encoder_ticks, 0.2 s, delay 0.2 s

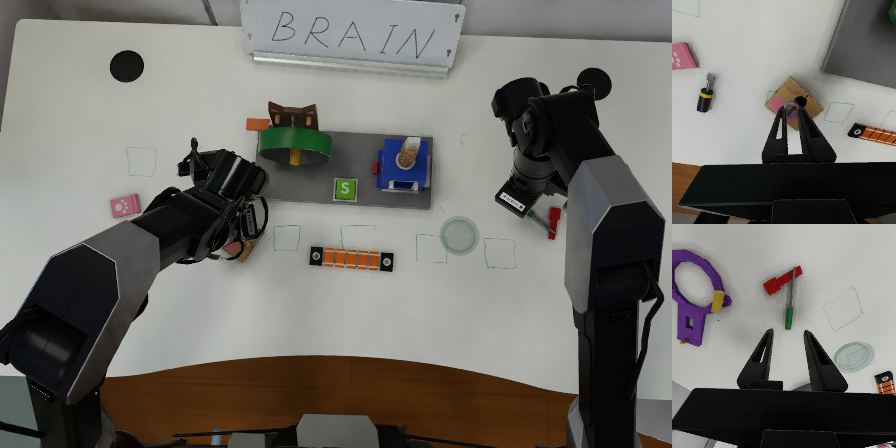R joints 12 144 -121 71 -11 141, 401 -278 47, -15 -21 -97, -79 61 -1, 44. L joints -27 121 -68 24 12 -37, 341 190 57, 19 8 -98, 19 -98 -4, 19. Camera 195 14 951, 17 1 -99, 3 -100 0
2182,3691,676,2855,1926,3651,44,1744,3422,1272,2318,2182,1629,19

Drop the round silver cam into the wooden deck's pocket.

2182,3691,676,2855,1926,3651,45,1743,3463,1223,2352,2148,1612,0
